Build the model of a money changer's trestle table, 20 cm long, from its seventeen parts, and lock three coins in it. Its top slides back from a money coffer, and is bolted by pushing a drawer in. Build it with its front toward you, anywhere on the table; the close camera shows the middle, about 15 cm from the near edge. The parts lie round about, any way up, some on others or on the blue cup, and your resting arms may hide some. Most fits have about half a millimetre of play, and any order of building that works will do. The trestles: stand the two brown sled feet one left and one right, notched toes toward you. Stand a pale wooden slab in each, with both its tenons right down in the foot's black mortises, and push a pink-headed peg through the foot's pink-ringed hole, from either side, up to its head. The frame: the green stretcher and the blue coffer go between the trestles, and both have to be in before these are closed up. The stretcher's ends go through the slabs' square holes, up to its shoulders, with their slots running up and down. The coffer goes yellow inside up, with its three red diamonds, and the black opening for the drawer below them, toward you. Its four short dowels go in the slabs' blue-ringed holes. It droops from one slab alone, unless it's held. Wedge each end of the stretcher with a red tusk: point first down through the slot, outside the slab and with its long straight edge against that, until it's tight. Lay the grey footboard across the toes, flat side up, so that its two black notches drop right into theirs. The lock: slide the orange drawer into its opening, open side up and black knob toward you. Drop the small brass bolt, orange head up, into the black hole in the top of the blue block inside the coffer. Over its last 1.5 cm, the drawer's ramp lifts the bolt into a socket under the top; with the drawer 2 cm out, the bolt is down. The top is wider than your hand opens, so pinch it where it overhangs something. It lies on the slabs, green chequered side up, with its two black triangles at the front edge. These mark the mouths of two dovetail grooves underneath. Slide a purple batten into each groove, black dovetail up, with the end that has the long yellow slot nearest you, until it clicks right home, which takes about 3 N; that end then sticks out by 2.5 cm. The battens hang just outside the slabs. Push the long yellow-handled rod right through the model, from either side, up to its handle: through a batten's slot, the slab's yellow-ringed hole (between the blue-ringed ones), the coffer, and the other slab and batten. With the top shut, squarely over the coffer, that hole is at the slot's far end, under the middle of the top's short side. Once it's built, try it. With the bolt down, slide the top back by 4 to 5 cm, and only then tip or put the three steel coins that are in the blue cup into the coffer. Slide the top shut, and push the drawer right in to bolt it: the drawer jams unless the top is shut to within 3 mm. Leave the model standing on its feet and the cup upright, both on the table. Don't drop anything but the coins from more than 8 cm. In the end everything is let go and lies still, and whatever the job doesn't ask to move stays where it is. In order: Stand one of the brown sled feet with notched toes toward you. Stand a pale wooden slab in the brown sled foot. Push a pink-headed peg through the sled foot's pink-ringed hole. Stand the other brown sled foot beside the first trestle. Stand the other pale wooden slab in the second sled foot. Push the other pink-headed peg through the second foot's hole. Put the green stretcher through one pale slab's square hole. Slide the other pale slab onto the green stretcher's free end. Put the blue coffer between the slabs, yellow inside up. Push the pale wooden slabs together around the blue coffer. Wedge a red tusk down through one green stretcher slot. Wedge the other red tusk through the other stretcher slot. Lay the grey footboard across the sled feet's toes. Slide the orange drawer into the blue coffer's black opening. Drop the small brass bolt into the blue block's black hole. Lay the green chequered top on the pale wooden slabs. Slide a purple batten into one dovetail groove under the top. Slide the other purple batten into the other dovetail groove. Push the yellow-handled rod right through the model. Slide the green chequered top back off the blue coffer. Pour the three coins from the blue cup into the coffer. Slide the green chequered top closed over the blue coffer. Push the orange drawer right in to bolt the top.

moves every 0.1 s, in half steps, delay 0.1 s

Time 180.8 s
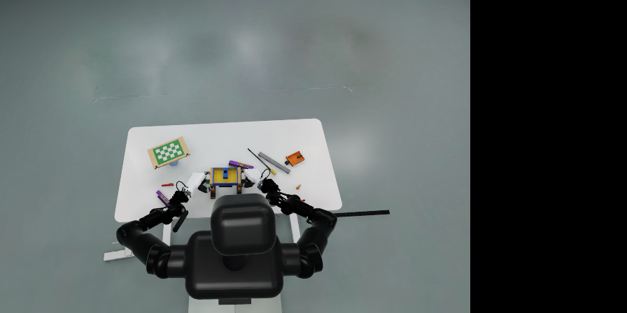C562 R514811380415553498499502600043e597758314 L479812380585551512501475597044e404756302

R524498501 L530498496
R514496501 L520496497
R512496501 L518496499
R512496501 L518496501500500498490
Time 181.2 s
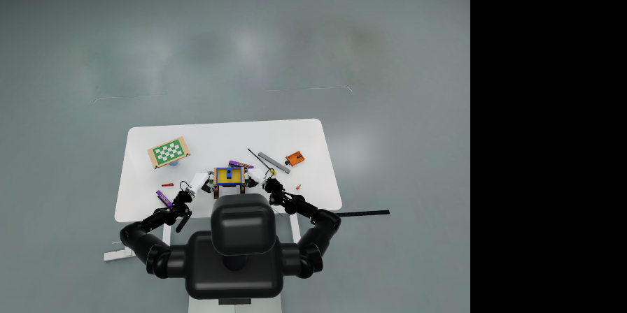C562 R517811380415553497498503600043e600756313 L483812379585551512501476597044e406758302

R512496503 L518496501
R510496503 L516496499
R510496501 L518496499e510514495
R508496500 L514496499e508514493
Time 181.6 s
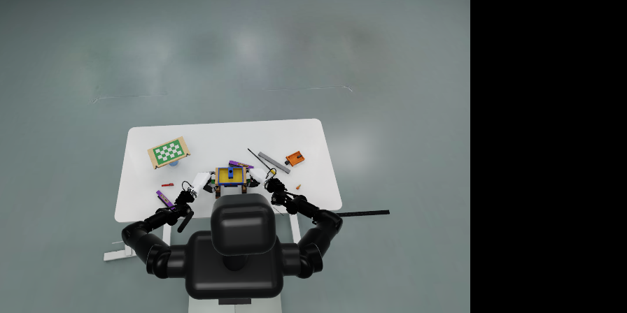C562 R520811380415553497498503600043e601756312 L485812380585551512500476597044e407759302

R506500500 L512500497
R504502500 L510502499
L508500500
L506500498
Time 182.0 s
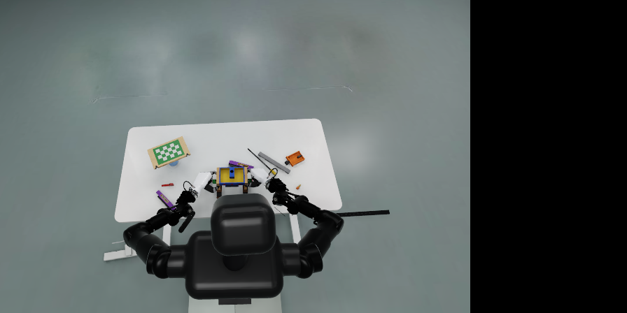C562 R520811381415553497498502600043e602756312 L486812380586550513500476597044e408761301

L506500498
L506500498
L506500498
L506500496
L506500496
L506500498
L504500498
L504500496
L506500496
L506500498
L504500498
L502500498
L500502500
R500500500500500500535 L500502500500500500536
R500500500500500500535 L500502500500500500536
R500500500500500500525 L500502500500500500526
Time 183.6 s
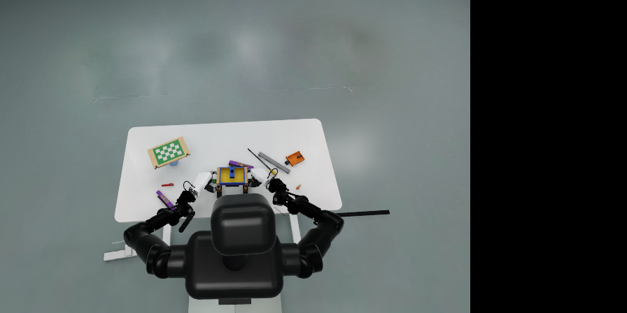C562 R520811380415552497498502600063e602756312 L486812379586550512501475597065e408761301

R502500502500500498507 L498500502500498500506
hold
hold
hold
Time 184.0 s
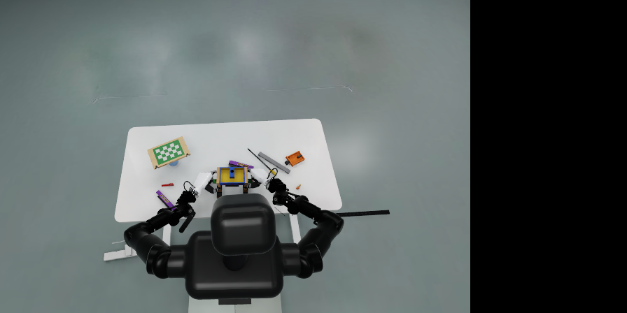C562 R520811380415553496497502600066e602756312 L486812379586550512500476597068e408761301

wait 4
R512504503 L494496500
R524506505 L488494499
R544512507 L470486498
R556514503 L458480495498500502500
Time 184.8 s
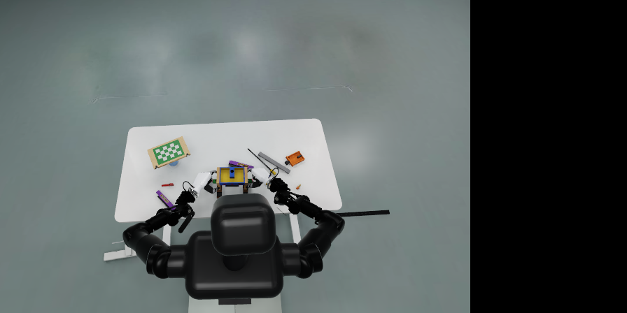C562 R524812381415553496497502600066e603755311 L484811379586550513500475597068e406759300

R540510502 L442486496495498514496
R518506503 L432494498495498522500
L426500501494496530491
L424508503494494536492
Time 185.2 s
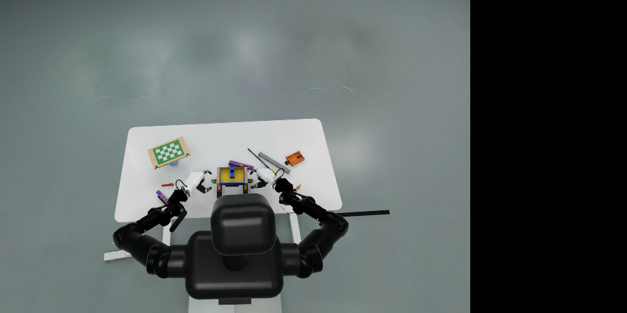C562 R529814381415553497497502600066e605754309 L471810378578561512500480598065e400753299

L452502503497498524500
L452502505497498524491
L438510502492496532491
L454504505495496524500
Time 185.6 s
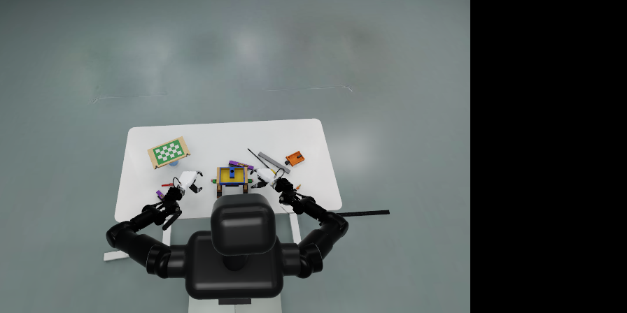C562 R529814381415553497497502600066e605754309 L460813378564576511501485599053e397747299

L454502505497498524491
L440508502494496532491
L454502505497496522500
L456502505495498522492
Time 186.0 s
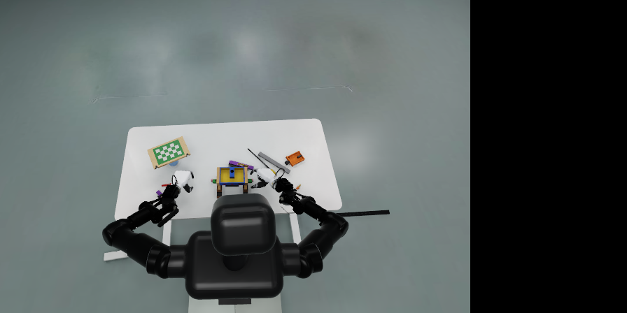C562 R529814381415553497497502600066e605754309 L450814379550586510500488599044e395743301

L440510502492496532491
L454502505497496524500e498498500
L456502505497498522500e500502500
L442514498492496530500
